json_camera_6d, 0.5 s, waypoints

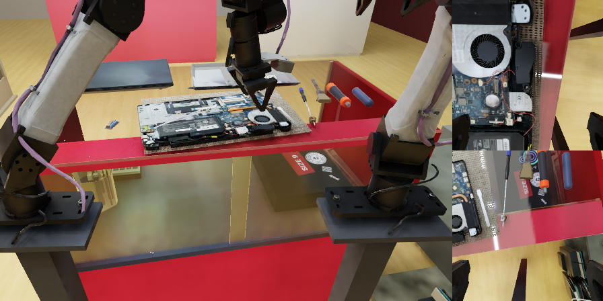R 323 -291 657, -4 47 88, 100 0 4, 90. L 66 -125 753, 18 79 59, 31 52 -79, 89. Camera 417, 2 -83 -55
{"right": {"position": [0.323, -0.291, 0.657], "rotation": [-0.020, -0.881, 0.472, 0.999, -0.001, 0.041], "gripper": 0.090}, "left": {"position": [0.066, -0.125, 0.753], "rotation": [0.934, -0.325, 0.146, 0.306, 0.524, -0.795], "gripper": 0.089}}

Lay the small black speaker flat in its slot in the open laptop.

{"right": {"position": [0.323, -0.291, 0.657], "rotation": [-0.020, -0.882, 0.472, 0.999, 0.000, 0.041], "gripper": 0.090}, "left": {"position": [0.064, -0.137, 0.746], "rotation": [0.932, -0.338, 0.132, 0.304, 0.531, -0.791], "gripper": 0.089}}
